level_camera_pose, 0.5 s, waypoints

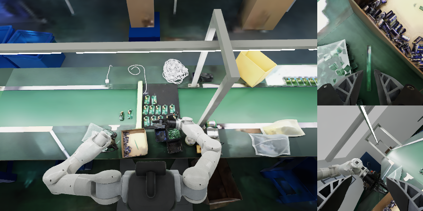R -40 1138 416, -97 -22 -5, -20 73 66, 59. L -360 1298 305, 9 99 12, 79 0 -62, 20. Camera 1336, -1 89 45, 100 1 0
R490784354403478495480573566059 L410824326509599512579500438020

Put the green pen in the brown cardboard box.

R490784354403478495480573566060 L410831326509599511579500438000
